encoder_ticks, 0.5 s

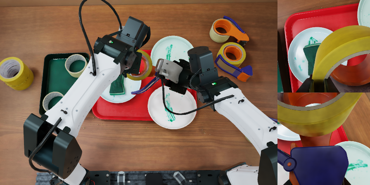R joints 22 88 52 -11 -21 -47, 354 -45 148, 47 57 -68, 88 -33 33, 39. L joints -29 102 91 -61 -13 -16, 373 95 195, 38 6 -92, -14 -98 -12, 11. Camera 27 36 890, 33 1 -94, 0 -100 -2
2299,3050,2645,1922,1805,1510,39,1713,3205,3080,1359,1895,1866,11

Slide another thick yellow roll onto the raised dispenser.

2298,3046,2646,1924,1806,1509,0,1770,3193,3063,1382,2001,1927,0
